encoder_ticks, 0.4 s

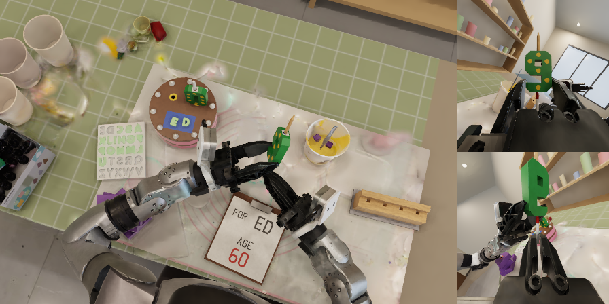R joints -7 -36 20 -29 70 16 13, 254 -8 140, 56 82 8, 72 -44 -54, 4. L joints -22 47 -30 -22 -78 0 -18, 281 2 180, 49 -83 27, -82 -32 48, 40. Camera 78 9 924, 24 8 -97, 31 -95 0
1966,1637,2273,1714,2841,2234,2194,4,1800,2577,1704,1795,1155,2044,1847,40

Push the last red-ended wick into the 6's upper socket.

1963,1635,2270,1713,2847,2237,2192,0,1800,2577,1704,1795,1155,2044,1847,0
